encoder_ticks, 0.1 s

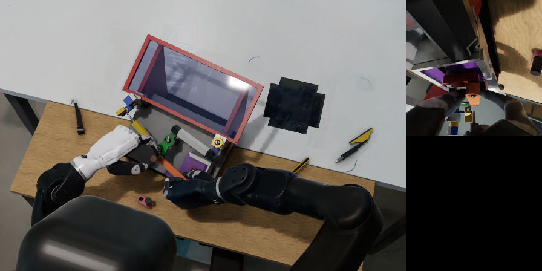R joints -91 -32 108 -8 -97 -4 -23, 387 38 113, 60 55 -58, -80 44 -40, 13, tips 1 93 167, 1 131 179, -12 97 120, -32 101 120, -51 103 119. L joints -16 11 7 -33 37 10 -53, 396 98 166, 16 -75 -64, 89 -17 42, 12, tips -13 113 154, -13 153 160, 5 116 106, 20 117 104, 41 119 105. Camera -16 -147 1315, 39 13 -91, 31 -95 0
1015,1678,3272,1953,948,2004,1790,13,1,93,167,1,131,179,-12,97,120,-32,101,120,-51,103,119,1861,2174,2133,1669,2464,2158,1445,12,-13,113,154,-13,153,160,5,116,106,20,117,104,41,119,105

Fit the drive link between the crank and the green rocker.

1015,1678,3272,1953,948,2004,1790,0,1,92,167,1,131,179,-12,97,120,-32,101,120,-51,103,119,1864,2173,2133,1673,2465,2151,1446,0,-13,112,155,-13,153,160,5,116,106,20,117,104,41,119,105
